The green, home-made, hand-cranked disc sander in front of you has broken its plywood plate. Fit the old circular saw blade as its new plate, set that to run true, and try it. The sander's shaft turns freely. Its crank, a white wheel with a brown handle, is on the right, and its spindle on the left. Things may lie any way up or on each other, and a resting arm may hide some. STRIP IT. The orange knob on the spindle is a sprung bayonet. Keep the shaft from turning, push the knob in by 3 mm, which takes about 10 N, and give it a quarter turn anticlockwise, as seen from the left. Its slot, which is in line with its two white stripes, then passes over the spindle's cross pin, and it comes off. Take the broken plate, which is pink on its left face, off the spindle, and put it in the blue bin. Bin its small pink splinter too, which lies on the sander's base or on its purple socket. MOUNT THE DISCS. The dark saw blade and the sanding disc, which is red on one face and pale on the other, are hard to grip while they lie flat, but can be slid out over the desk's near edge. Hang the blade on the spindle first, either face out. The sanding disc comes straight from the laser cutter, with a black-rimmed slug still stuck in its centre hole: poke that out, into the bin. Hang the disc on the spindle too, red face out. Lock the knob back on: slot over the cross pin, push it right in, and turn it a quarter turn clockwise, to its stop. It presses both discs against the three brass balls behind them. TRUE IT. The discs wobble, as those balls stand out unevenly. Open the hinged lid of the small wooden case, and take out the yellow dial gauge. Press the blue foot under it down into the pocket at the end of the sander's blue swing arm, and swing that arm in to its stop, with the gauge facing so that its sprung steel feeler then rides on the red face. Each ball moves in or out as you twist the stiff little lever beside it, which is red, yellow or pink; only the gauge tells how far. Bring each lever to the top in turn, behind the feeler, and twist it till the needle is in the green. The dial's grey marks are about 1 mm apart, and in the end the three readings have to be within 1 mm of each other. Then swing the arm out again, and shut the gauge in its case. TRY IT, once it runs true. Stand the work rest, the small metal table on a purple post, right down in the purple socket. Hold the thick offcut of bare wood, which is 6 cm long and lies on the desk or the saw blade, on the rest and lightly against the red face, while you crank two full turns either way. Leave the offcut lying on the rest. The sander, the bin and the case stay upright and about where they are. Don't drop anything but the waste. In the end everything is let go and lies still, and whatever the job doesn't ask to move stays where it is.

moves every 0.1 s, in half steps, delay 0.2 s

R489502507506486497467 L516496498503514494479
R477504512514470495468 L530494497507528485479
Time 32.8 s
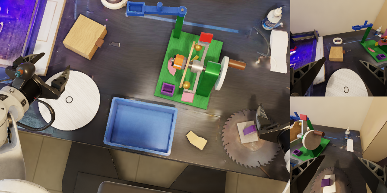C576 R586725302493556582600499508082e554713181 L442722330537555575589500455083e431714207

R479510510514468495482 L528496497507530485489
R485512510514470495500 L528494499507530485500
R489510507516470494500 L532494499507530485500
R493510507517470494500 L532494501505530487500
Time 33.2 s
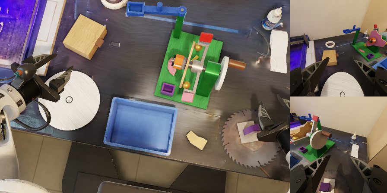C576 R582725304479549585596494528051e558712181 L449721328556547568579494439062e427714210

R498510504519470492500 L536494498505534487500
R502510504519470492500 L536492500507534489500
R504508504517472492500 L538494502505534489500
R506506503519474492500 L542494500503534490500e449484548
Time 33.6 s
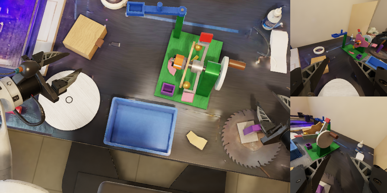C576 R580727305461538584586483548051e564711183 L456720328575538554561491421062e421714217

R504506504519472490500 L542494502503534492500e441478550
R507508505517472490500 L542500500503536494500
R507502509519472490500 L546498501503536494500
R505502510519472490500e559480530 L549496505503534494500e465478572
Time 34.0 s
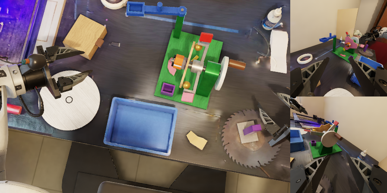C576 R581728305446530579573469561051e572711188 L465719327589530534538489408062e413711227

R501500514517472488500e567472529 L551496507503536494500e466472576
R497504514513472489500 L551506505502536496500
R485496528511468489500 L559504508503534494500
R478488540509466487500e565466568 L566504511505534491500e513484591
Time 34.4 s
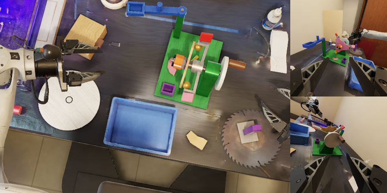C576 R581728307432524570556455570051e583707196 L476719327596524510513490401062e408708242

R469480551505470487500e565460568 L568508513505530489500e519482587
R461486552497474490500 L562514516505526491500
R462484544495480494500 L554510513505520489500
R466488540498486496500e525476548 L556514516509516487500
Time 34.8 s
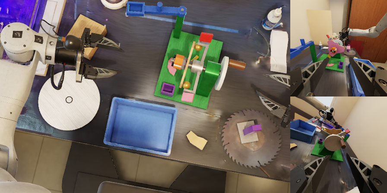C576 R576725315421528554535448578051e594702208 L489721328598518488489493401062e412706258

R464496536498490496500e524474538 L560524518510514485500e535482563
R459502532494490497500 L566526517509514485500
R474500521496494498500 L537516512505508493500
R474504517 L539514512507504491500
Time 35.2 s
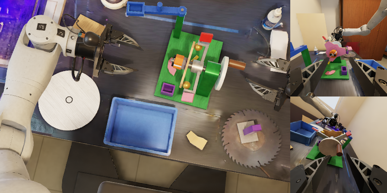C576 R568724324417532545526450582051e598698219 L500726331597509477477502403062e420704270

R466514518e507492509 L552526515511504487500e547484543
R456514519e507492511 L566532511510506485500
R477510508 L559520508509502491500
R492502503 L550512499
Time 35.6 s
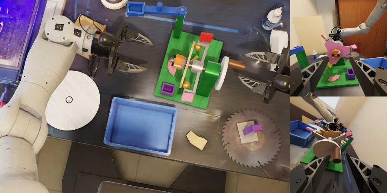C576 R562725328416532544525450583051e598698222 L510731333597502474474511404062e428702278

L542506494502502498500
L524504496
Re512486499 L522500496
Re514484499 L521500494
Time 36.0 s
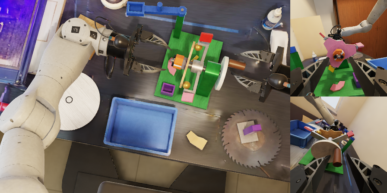C576 R560726329416532543524450583051e598698223 L519733333596500473474515405062e435700283

L523498492e496494504
L517502492e495492507
L510504495
L508500497
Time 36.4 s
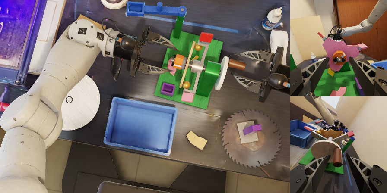C576 R560726329416533543524450584051e600696223 L524733332596499473474515405062e436700283

L510498497
L510500497
L510502497
Re508490499 L510502495
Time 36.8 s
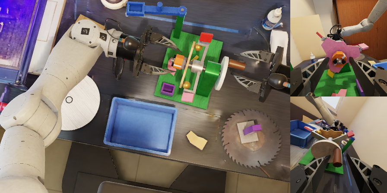C576 R560726329416532543524450583051e600696223 L525733332596500473473515405062e436699283

Re508490499 L506502497e497492506
Le495492507
hold
hold
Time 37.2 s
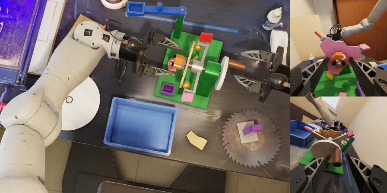C576 R560726329416532543524450583051e601695223 L527733331596499473473515405062e436699284

hold
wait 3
R498500498500500500460 L500498500504500500460
R496500498500500500460 L498496498506500497460
R498500498500500500464 L500498496504500500460
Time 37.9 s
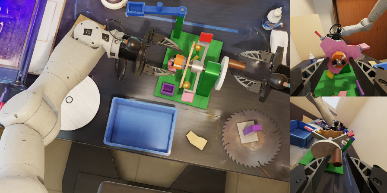C576 R560726329416532543524450583043e601695223 L527733331596500473473515405055e436698284

R500498500500500500479 L500496502500498500463
R500498500500500500479 L500496502500500498463
R500500500500500500479 L500496502500500498463
L504496502
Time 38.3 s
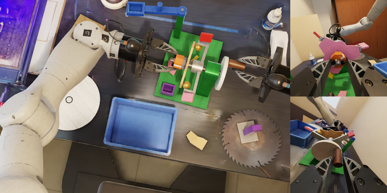C576 R559726328416533543524450583021e601695223 L527733331596501473473517405038e435698284

L508498501
L512498499
L512496499e497490508
L514496499e497490508
L514498499
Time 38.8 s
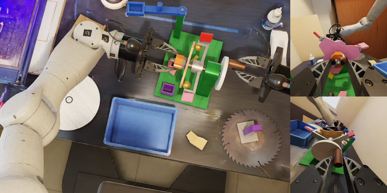C576 R559726328416533543524450583021e601695223 L527733330596500473473517405038e435698284

L512496499486500503490
L510496499471498507490
L510496499457500510490
L508496501447500514490
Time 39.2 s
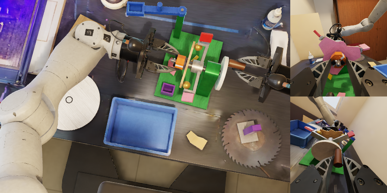C576 R559726328416533543524450583021e601695223 L528733330596501473473509404038e435697285

L508496499445500514490
L508496501445500514490
L508496501445500516490
L508496501447500515490
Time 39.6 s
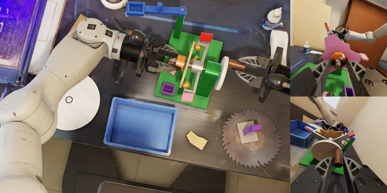C576 R559726328416533543524450583021e601695223 L528733330596500473474468409038e434697285

Re506492499 L508496501447498514490
Re506492499 L508496501447498514490
L508496501445500516490
L508496501445500516490
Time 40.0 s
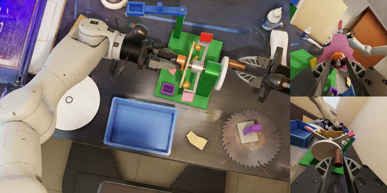C576 R559726328416533543524450584021e601694223 L528733330596500473480431430038e434696285

L508496501447500514490
L508496499447500514490
L508496499457500512490
L508496501467500509490
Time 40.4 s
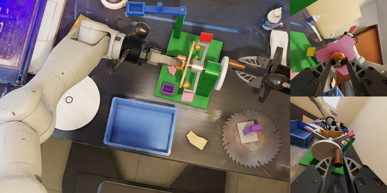C576 R559726328416533543524450584021e601694223 L528733330596500473490406466038e434696285

L508496501482500504490
L508496501
L508496501
L508496501
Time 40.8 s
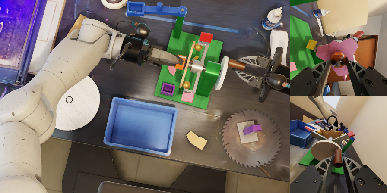C576 R559726328416533543524450584021e601694223 L528733330596501472496401486038e434696285

L508496501
L508496501
L508496501
L508496501
R500500500500500500525 L494496505
R500498500500500500525 L481496508
R500500498500500500520 L463496514
L451498517
L437500517502498502490
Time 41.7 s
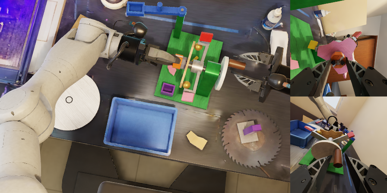C576 R559726328416532543524450583044e601694223 L525733331596500472496401486038e433696286

L429504513503498506490
L439502508503498506490e458476504
L452510485510496517490e418478480
L458520462515494531490
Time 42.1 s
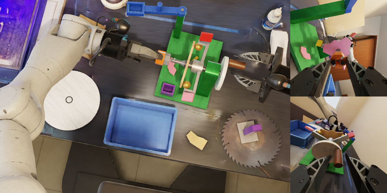C576 R559726328416532543524450583045e601694223 L513733334596502474498401485038e426693285

L460514462513496529490
L467512469513502527490
R525490487 L480508486515504525490
R550480475498500498500 L485506495515504525490e472462505
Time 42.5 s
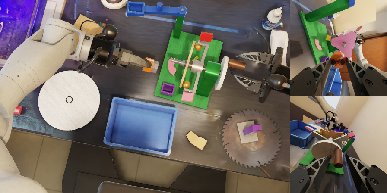C576 R559726328416532543524450583045e602693222 L505737329595524478518405475038e410689280

R556480476 L492504497510504519490e481462512
R552478475489498495500 L492502503512506519490
R555476470481498492500 L494504505512508521490
R556470476481500490500 L496502504512508519490
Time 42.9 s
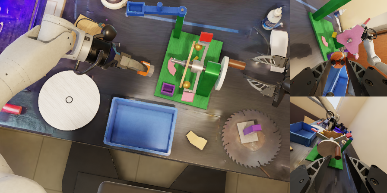C576 R568722323416534542523452585045e605689220 L502740328588542479533412466038e405683280

R551468471480498484500e532440497 L497504508514508521490
R551466467480494480500e532434497 L495508511515508525490e502462524
R536476474486494483500 L501502508510506517490e502460524
R518486478492494481500 L497500512512508521490
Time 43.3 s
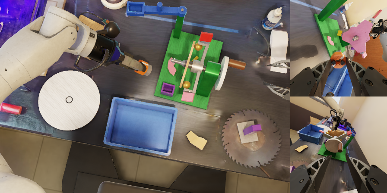C576 R579716317419548534517464592045e610680219 L500742329579557479545422457038e405679282

R511490469489492473500 L495506515517510526490
R502498466489490469500 L503506514517512528490
R492514465491488469500e512454485 L503508512515510529490e521464530
R485534455487488471500e510460485 L505506512515510529490
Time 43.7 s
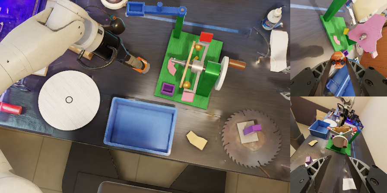C576 R583713311427564526507470595045e613671217 L498745332566573481556436447038e406673286

R490546447483488472500 L499506514517510530490
R491530467490492485500 L505500508510506517490
R495532468489492491500 L504502504508506515490
R502548458483492488500 L498510504508506523490e525466524
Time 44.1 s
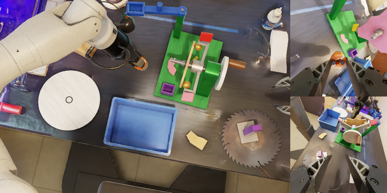C576 R581720303440579514494478597045e615665215 L498747335549586487564454438038e411667292

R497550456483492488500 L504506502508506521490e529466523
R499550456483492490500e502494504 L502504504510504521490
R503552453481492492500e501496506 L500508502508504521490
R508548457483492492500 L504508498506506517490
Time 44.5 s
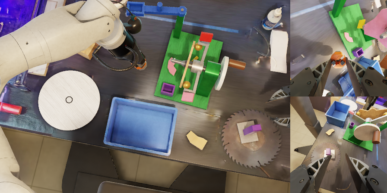C576 R581729295446584502487489599045e615666215 L497749336535593491569468435038e415661296

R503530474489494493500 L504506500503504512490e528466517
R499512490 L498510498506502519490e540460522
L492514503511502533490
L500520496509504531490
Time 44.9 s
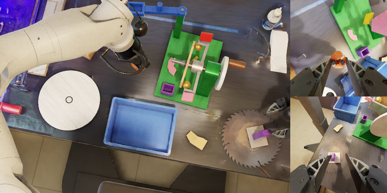C576 R582737288451587492482500598045e615666216 L496752336522597494571480433038e421658299

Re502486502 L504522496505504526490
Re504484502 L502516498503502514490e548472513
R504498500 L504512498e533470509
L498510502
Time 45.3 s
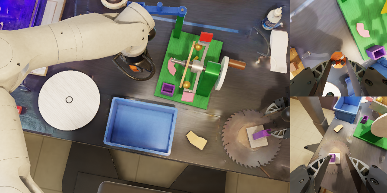C576 R582737287451587491482500598045e615665216 L495756336502600499573498432038e431654302

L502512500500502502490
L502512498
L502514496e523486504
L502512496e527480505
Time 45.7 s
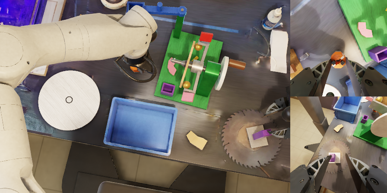C576 R582737288451587491482500598045e615664216 L495758337501600500573500431038e434651303

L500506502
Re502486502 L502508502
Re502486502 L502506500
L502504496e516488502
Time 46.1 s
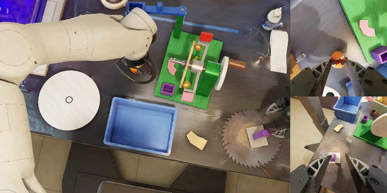C576 R582737287451587491482500598045e615664216 L495760336501600500573500431038e438648304

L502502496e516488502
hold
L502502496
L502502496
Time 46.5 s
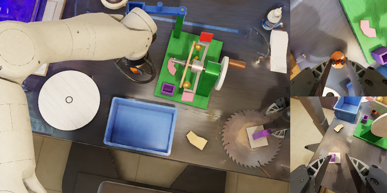C576 R582737287451587491482500598045e616662216 L495761337501600500573500431038e439647304

L502502496
L502502496
L502502496
R517508488 L502502498500500502515
R534516476500498502500 L502502498500500502515
R524524477 L499472494500500498512
R503528486 L495440494499498494500e479446492
R495526490 L494430501501498494500e477438490
